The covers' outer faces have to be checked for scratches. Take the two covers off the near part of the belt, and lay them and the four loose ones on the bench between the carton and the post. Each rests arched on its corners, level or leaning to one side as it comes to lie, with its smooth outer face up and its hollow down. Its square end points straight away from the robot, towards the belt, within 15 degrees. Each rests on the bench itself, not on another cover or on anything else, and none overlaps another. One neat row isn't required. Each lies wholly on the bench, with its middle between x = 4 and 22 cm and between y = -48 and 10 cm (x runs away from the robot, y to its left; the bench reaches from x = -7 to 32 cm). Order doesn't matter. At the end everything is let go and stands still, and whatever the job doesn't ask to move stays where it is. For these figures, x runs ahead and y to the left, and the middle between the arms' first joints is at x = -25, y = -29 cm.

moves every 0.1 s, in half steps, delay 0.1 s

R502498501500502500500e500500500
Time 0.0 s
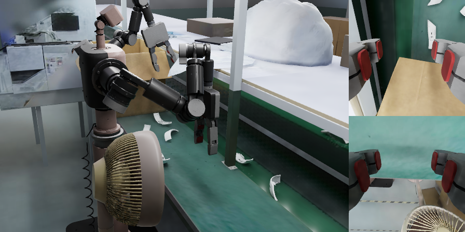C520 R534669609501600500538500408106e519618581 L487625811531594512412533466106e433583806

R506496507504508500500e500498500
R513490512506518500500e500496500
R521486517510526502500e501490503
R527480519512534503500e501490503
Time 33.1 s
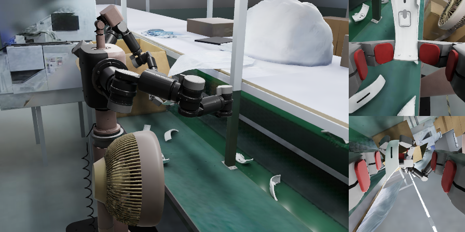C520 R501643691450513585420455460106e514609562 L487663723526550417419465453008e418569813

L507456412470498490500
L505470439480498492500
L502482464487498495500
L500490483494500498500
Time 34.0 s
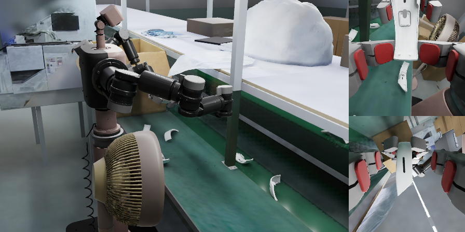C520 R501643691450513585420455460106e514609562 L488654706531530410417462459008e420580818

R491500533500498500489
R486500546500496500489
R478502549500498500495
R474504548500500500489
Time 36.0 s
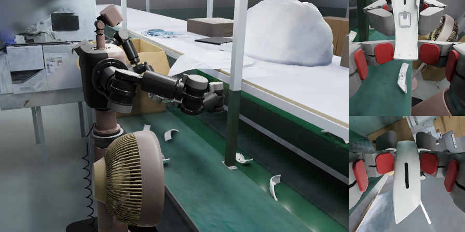C520 R493644707448513584421455458016e516611572 L488653705530530409416463460013e419581818

R500500500500500500495 L498500504500500500540
R500500500500500500495 L498498506500500500540e489508511
R500500500500500500495 L494494521500500500540e481502516
R500500500500500500495 L491488533500500500521
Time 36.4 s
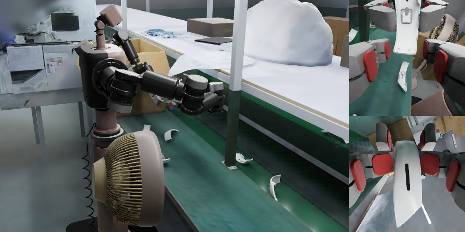C520 R493644707448513584421455458012e516611572 L488653707530530409417462460083e418581819

R507500488501500498505 L489488539500500500506
R514498476 L489488539
R531520465499502471500 L495494524
R544542462497504445500 L499498508
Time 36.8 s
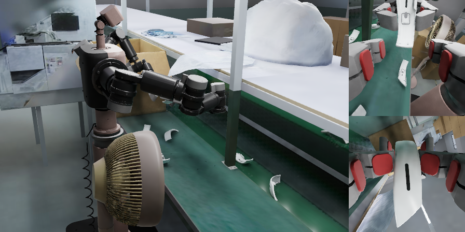C520 R495645704449515584419459458012e516609569 L486651714530530409416462460097e413580822

R548558466494502424500
R546570471490498412500 L500500500500500500507
R545570475487490409500
R542568476485484410500
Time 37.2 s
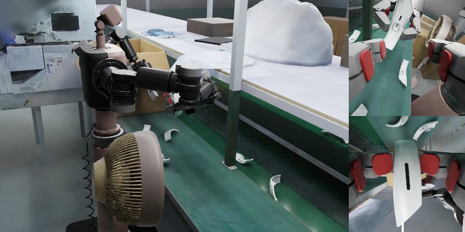C520 R505659697466545583409508459012e514596561 L486651715530530409416463460095e413580822

R545568475482480411500
R539568473477474413500
R540566471474470416500 L500500500500500500505
R541566469470466414500
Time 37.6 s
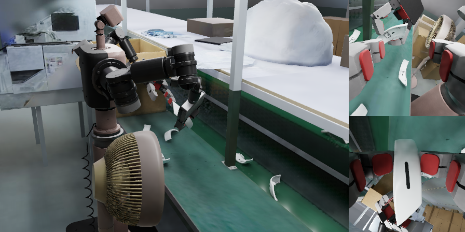C520 R516674691493570571437552442012e512580565 L485651715530530409416463460096e413580823

R541568467463460416500 Le493508506
R547570469460456413500 L500500500500500500506e493508508
R541562473458458423500
R539564468454460432500
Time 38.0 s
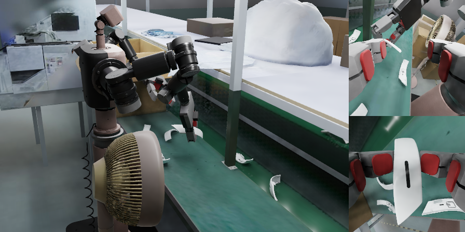C520 R526686685520581554486557419012e514576577 L486651715530530410416463460093e412580823

R532558474456464443500
R529556475459470453500
R516546487474480472500 L500500500500498500517
R503536497487490488500 L500500500500498500510
